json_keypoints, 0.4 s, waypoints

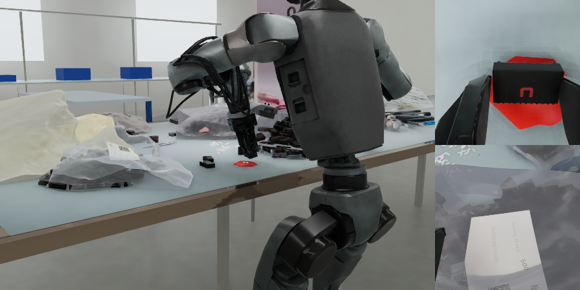R 243 -272 184, 73 33 -60, 40 -92 -2, 82. L 180 26 30, -9 -25 -96, -94 35 0, 38. Camera -640 752 242, 78 -60 -18, -61 -79 0
{"right": {"points": [155.6, -311.7, 256.3, 222.8, -225.2, 185.7, 263.3, -318.5, 183.2]}, "left": {"points": [191.2, 56.1, 146.2, 152.9, 36.5, 30.6, 206.8, 16.5, 30.4]}}

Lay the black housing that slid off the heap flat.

{"right": {"points": [155.6, -311.7, 256.5, 222.8, -225.2, 185.8, 263.4, -318.5, 183.5]}, "left": {"points": [190.1, 77.3, 140.8, 151.5, 33.2, 33.4, 197.1, 20.5, 32.7]}}
